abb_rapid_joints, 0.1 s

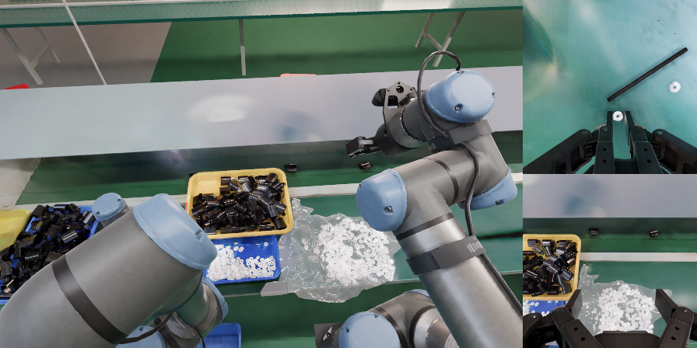R joints -72 -53 -112 -76 83 14, 372 -304 413, 49 2 -87, 3 -100 -1, 88. L joints -48 -85 -146 -40 90 161, 318 358 14, 0 0 -100, -86 50 0, 17. Camera -89 -11 908, 64 -3 -77, -6 -100 -1
T_ROB_R: MoveAbsJ [-71.7,-53.1,-112.4,-75.8,82.8,13.8], vmax, fine, tool0;
T_ROB_R: g_MoveTo 87.5;
T_ROB_L: MoveAbsJ [-48.1,-84.7,-146.0,-39.7,89.8,161.3], vmax, fine, tool0;
T_ROB_L: g_MoveTo 16.5;

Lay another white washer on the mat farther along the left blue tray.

T_ROB_R: g_MoveTo 87.6;
T_ROB_L: MoveAbsJ [-49.4,-80.4,-144.3,-45.6,90.1,161.4], vmax, fine, tool0;
T_ROB_L: g_MoveTo 17.0;
